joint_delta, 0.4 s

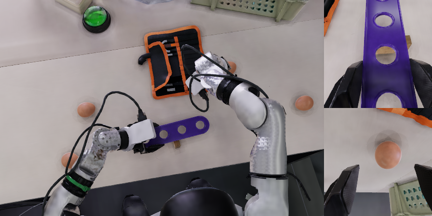R joints -105 -31 127 30 24 24 58, 396 -184 65, 24 -41 -88, 92 38 7, 66. L joints -30 52 -30 -21 -27 32 -52, 247 29 48, 7 -81 -58, -100 -9 1, 52. Camera 68 50 933, 28 -5 -96, -17 -99 0

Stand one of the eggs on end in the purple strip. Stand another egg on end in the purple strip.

R492499503518494496503499 L522489483486515503525493
